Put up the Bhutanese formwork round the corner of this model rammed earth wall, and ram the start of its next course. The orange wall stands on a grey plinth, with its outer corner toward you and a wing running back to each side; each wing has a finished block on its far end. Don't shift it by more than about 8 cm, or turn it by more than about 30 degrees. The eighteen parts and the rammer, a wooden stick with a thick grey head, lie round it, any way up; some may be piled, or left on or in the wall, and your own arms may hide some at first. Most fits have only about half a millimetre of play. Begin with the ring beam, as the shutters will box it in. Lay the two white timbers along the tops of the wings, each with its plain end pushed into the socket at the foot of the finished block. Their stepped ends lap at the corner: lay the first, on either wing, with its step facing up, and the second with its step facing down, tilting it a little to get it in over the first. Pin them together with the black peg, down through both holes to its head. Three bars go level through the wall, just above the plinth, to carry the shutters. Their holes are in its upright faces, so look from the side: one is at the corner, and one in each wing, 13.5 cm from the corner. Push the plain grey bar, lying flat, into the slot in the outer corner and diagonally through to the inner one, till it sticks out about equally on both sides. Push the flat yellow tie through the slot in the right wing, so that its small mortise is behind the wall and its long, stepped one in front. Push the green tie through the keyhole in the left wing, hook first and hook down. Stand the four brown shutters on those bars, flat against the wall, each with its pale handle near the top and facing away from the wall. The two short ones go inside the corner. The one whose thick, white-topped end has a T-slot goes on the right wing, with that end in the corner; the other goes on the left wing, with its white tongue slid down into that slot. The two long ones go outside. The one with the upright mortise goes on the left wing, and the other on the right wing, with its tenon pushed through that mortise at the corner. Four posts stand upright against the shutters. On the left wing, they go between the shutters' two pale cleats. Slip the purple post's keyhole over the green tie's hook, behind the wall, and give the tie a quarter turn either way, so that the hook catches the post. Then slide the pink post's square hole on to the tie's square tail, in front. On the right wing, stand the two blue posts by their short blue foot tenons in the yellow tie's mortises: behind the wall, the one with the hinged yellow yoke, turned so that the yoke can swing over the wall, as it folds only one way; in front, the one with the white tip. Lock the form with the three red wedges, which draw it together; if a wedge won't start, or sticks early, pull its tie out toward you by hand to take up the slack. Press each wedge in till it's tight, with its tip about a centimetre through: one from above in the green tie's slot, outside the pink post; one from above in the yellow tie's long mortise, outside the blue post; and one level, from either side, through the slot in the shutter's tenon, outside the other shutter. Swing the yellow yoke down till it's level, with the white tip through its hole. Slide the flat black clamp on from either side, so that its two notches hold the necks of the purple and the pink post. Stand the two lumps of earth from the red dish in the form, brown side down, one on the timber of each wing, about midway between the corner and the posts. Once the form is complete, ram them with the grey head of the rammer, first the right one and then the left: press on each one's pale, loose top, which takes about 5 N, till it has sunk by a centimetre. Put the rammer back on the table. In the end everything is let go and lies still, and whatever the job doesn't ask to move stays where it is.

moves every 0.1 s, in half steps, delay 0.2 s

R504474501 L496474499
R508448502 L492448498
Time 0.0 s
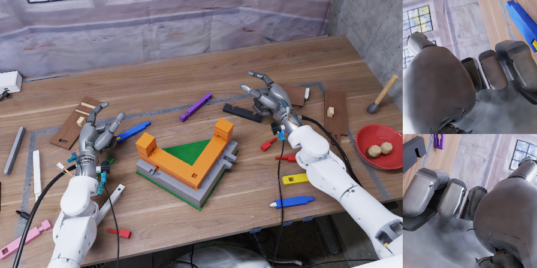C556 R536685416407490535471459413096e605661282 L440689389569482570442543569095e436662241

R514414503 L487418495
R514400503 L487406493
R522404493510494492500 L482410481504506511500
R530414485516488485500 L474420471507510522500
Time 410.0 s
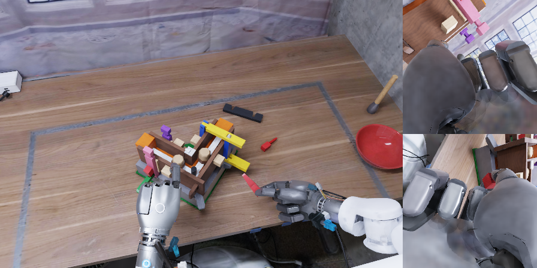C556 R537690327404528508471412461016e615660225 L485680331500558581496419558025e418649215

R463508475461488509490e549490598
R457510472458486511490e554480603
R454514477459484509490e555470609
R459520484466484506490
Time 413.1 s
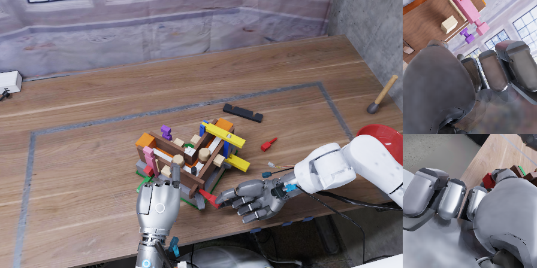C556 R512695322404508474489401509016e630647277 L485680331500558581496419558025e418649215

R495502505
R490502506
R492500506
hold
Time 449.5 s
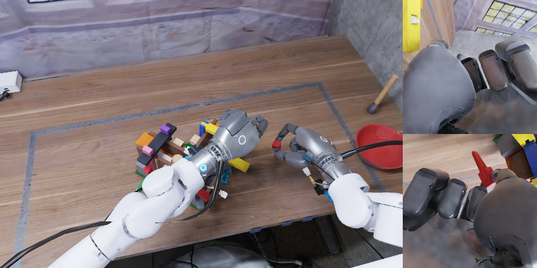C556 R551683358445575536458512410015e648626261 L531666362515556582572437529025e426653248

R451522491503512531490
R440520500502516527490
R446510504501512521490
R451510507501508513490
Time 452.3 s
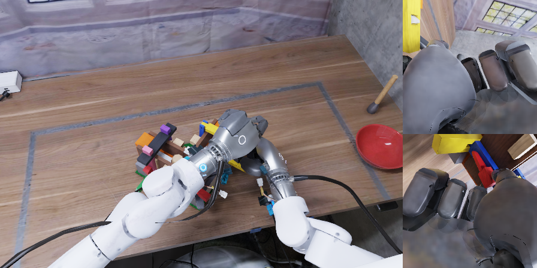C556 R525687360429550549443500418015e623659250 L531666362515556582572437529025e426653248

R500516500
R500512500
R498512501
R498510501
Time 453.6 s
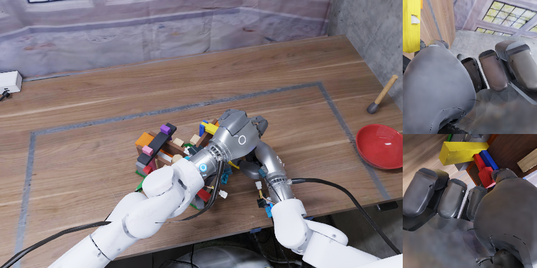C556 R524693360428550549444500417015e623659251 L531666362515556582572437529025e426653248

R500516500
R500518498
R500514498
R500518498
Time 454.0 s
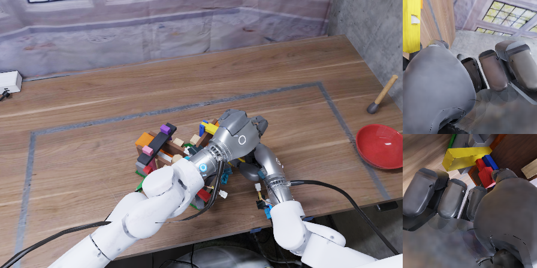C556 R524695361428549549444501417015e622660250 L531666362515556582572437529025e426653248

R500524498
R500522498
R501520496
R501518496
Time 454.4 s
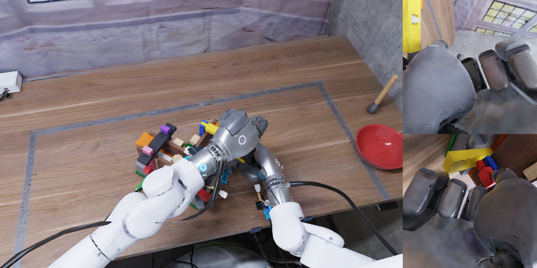C556 R524696361428548550444501417015e622660250 L531666362515556582572437529025e426653248

R501518496
R501518496
R501516496
R501516496
R501516496
R501516496
R501516496
R501516496
R501516496
R501516496
R501516496
R501508496499500498490
R501498496502500499490
R501504496
R500512498
R500518498
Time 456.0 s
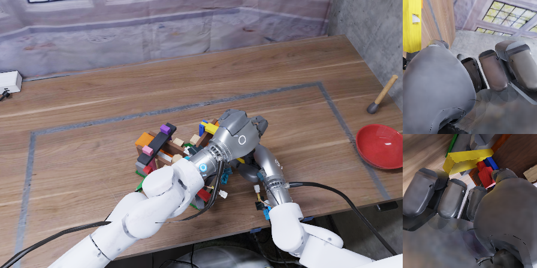C556 R524696361428548550444502417015e622660250 L531666362515556582572437529025e426653248

R500520498
R500518498e491506488
R500516498e491506488
R503516497
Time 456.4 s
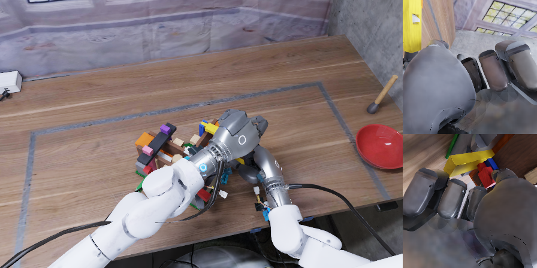C556 R524697361428547551444503417015e621660250 L531666362515556582572437529025e426653248

R503516497
R503514497
R503514497
R503514497
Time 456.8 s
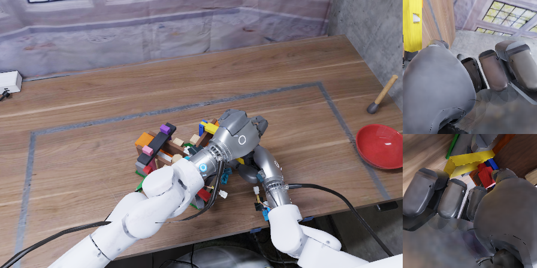C556 R524697361428547551444503417015e620661249 L531666362515556582572437529025e426653248

R501514496
R501514496
R503512497
R503512497
R501512496
R501512496
R503512497
R500508498498500500514
R500504498
R500504498499500498505
hold
R498494500
R498492501
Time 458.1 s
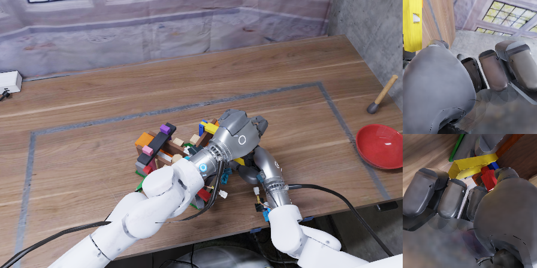C556 R524699361429549550444503418023e620661249 L531666362515556582572437529025e426653248

R498492501
R500496498500500502515
R503500495500500500515
R510494492500500500507
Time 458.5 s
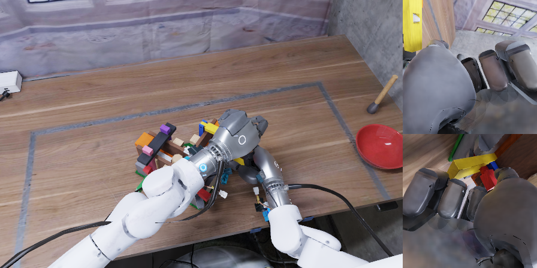C556 R524698361429548550444503417025e620661249 L531666362515556582572437529025e426653248

R513482489
R518472486
R522468485
R522468485
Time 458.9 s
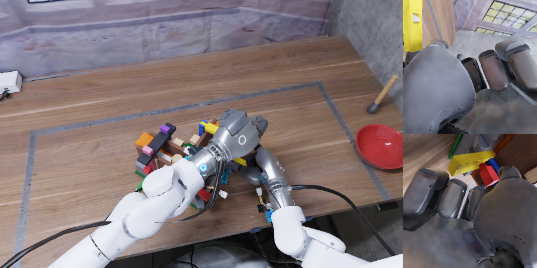C556 R526696359428548550444503417034e622659247 L531666362515556582572437529025e426653248

R522468485
R513482489e511492480
R507494496e501498486
R502502499
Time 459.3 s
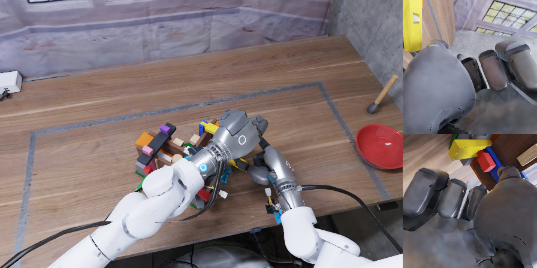C556 R529690356428548550444503417034e627656245 L531666362515556582572437529025e426653248

hold
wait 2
R500504473500498502500 L498498500492496498500
R500508447499496504500 L496496499487492495500
R506510430500490508489 L498488500483490494475
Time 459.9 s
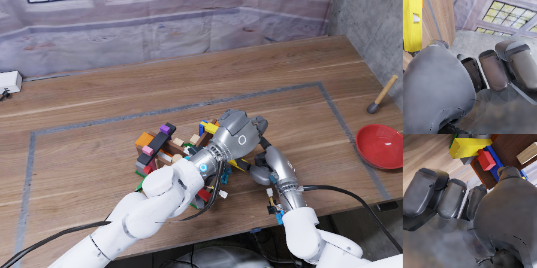C556 R530689355428548550444503417034e628656243 L531667362515557581572438530025e427654248

R511508425501484513489 L499490498481488493475
R517512438500486510500 L501490496485490494500
R522516440500484510500e537454474 L501492496481492493500
R526508434503478515500e541450483 L499496496475490494500
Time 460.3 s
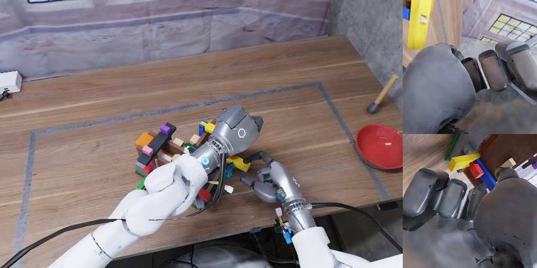C556 R530689342421542545451500413026e634649237 L530666362511566574567440544000e428654249

R524512450502482511500 L500490502484492496500
R525514455502480509500 L501486502483492494500
R525504446507474514500 L499494498471490491500
R532508444507470512500 L496488501469490491500
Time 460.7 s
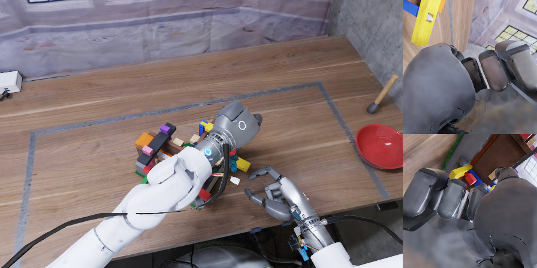C556 R533689331412532534463497407026e641641235 L529667361509577564562446557000e430655251

R531508448510468509500 L495486503471492491500
R527504453513466507500 L493490504469494493500
R525504456513466505500 L492494506467496492500
R523502462514468503500 L490492508469498491500
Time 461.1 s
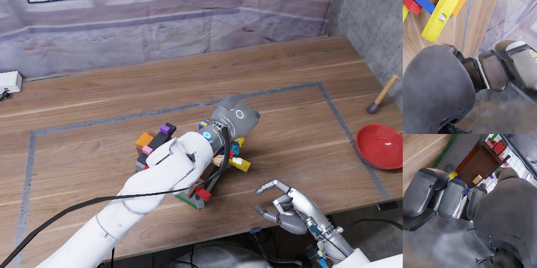C556 R538688319403521515485501401026e645636240 L529667360510589544555458572000e433654256

R520500466516468502500 L490494508469500491500
R516496469517468498500 L488498507469502493500
R513496472517468496500 L489498510469504493500
R508492475518468494500 L489500510473506494500
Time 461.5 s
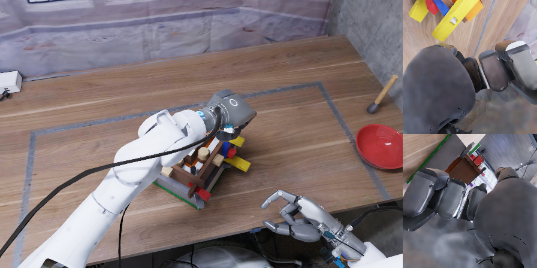C556 R541687310402517493509512401026e645636246 L528668359517596520553474581000e435651264

R505492479518470492500 L489502512477508495500
R500488482521472489500 L492510508482506496500
R496488483522472487500 L494514509486504497500
R486482489523474483500 L499510504493504496500
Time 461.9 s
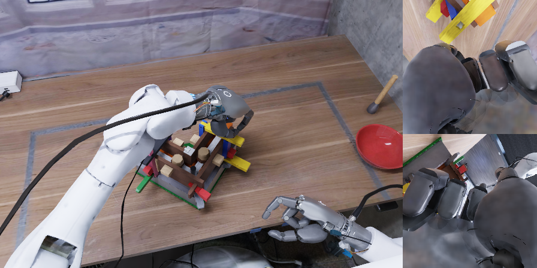C556 R542685304407524474532523408026e645635254 L526669359522598500556487582000e435647270

R477478493523478481500 L499504504
R463476500525484479500
R454478502526486477500e515462508
R444480512526492475500e512474494
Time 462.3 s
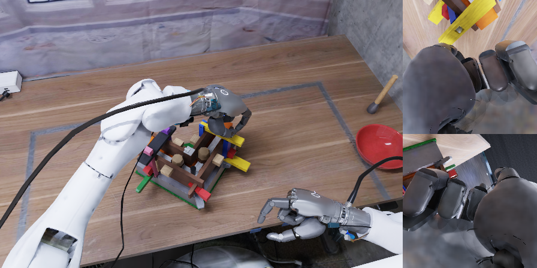C556 R538683302416541464550531419026e647629260 L526671360523597495558490581000e436646272

R437478524526500475500
R434482528525504479500
R434488528523504483500e490534481
R445492524517504488500e485552476
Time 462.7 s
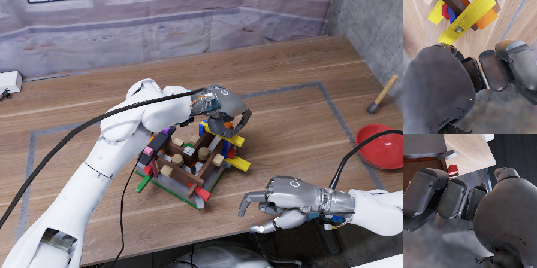C556 R527681306427562471558535427026e649624260 L526671360524597495558490581000e436646272

R451490532514504495500
R460500532511504496500
R465504527509502498500
R471502520507502497500
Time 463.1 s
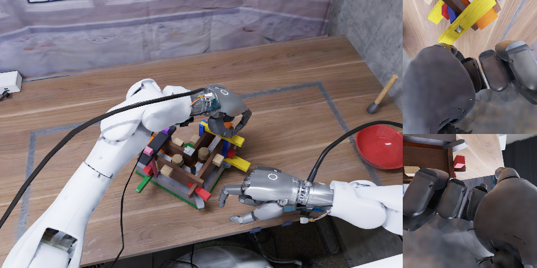C556 R517681311432571481560538429026e647631259 L526671360524597495558490581000e436646272

R480500514
R485502511
R488504509
R489508514
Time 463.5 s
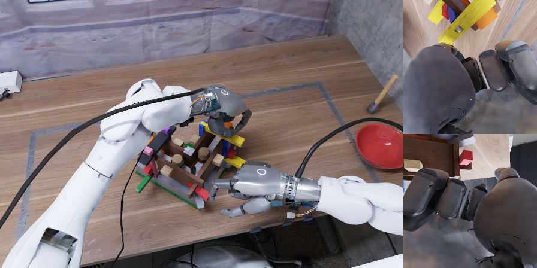C556 R512681315433573484559540430026e644636260 L526671360524597495558490581000e436646272

R491508512500500498500
R493508513
R493508513
R493508511
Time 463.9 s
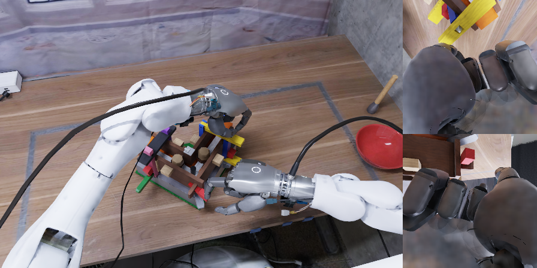C556 R509682317433573484560540430026e642638262 L526671360524597495558490581000e436646272

R496504507
R499502504
R501502502
R501504502
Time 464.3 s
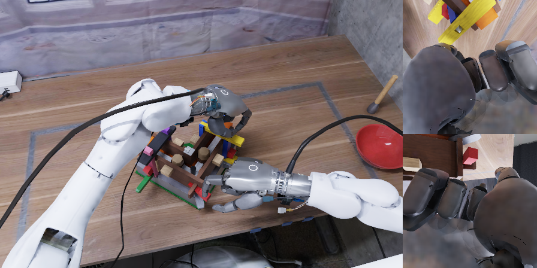C556 R508683318434573485560540430026e641640263 L526671360524597495558490581000e436646272

R501504502
hold
hold
hold
hold
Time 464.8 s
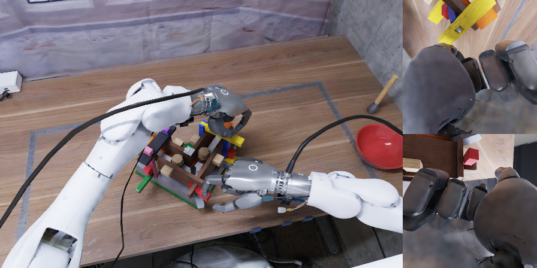C556 R508683318434573485560539430026e641640263 L526671360524597495558490581000e436646272

L504514499
L506526499
L507532496
L506530493
L503524495
L503522497
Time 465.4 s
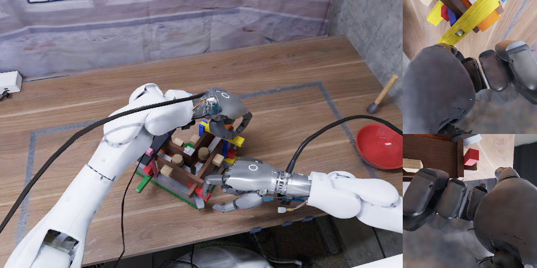C556 R508683318434573485560539430026e641640263 L527674360524597496558489581000e436647272

L501518496
L501518496
L501520496
L500520498
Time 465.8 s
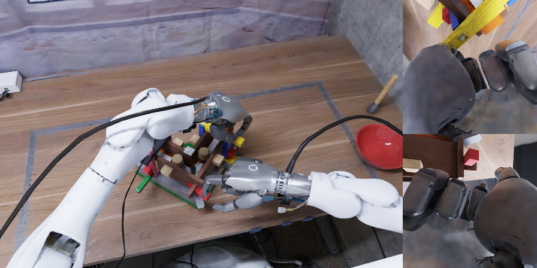C556 R508683318434573485560539430026e641640263 L527677360524597496558489581000e436647271

L501514496
L499508498
L500506498
L501506496
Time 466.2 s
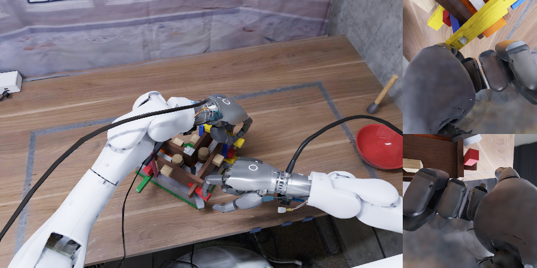C556 R508683318434573485560539430026e641640263 L527679360524597496558489581000e437648271

L499506496
L499506496
L499504496
L499504498
L500504498
L500504498
L500504498
L500504498
L500504498
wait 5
L499492498
L499480498
L496466499
L494452507
L491442512
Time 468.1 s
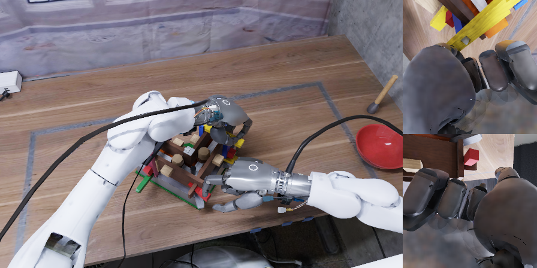C556 R508683318434573485560539430026e641640263 L527679359523597494558491581000e436648271

L491444514
L495460513
L497474512
L498482508
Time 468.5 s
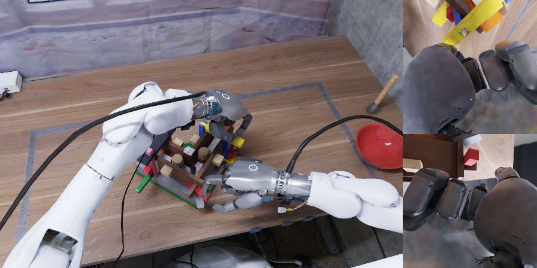C556 R508683318434573485560539430026e641640263 L526673358523597493558492581000e436646272

L498482508
L498482510
L500482510
L500486508
L501492504
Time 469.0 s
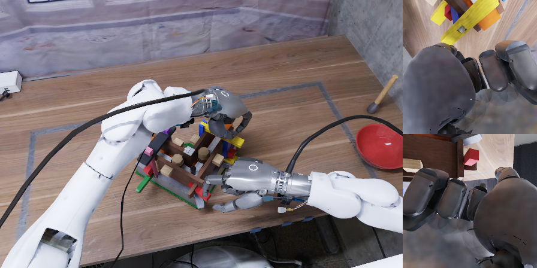C556 R508683318434573485560539430026e641640263 L526671359523597494558491581000e435646272

L501496502
hold
hold
hold
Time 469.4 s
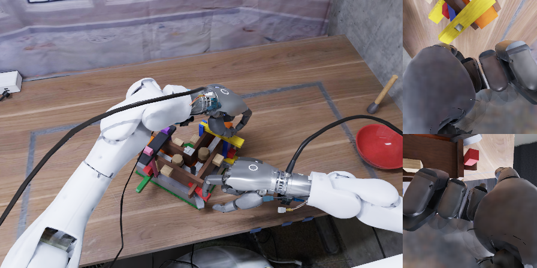C556 R508683318434573485560539430026e641639263 L526670360524597495558490581000e435645273

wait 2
R520494513508502494500 L489484512501498504500
R539488528513502487500 L478468524503498507500
R552486539517502481500 L469458538504496507525
R558488540517504479500 L460458546504496509525
R548492532514504483500 L467468537504498507515
R547494529514502483500e513478487 L464464539506496508500
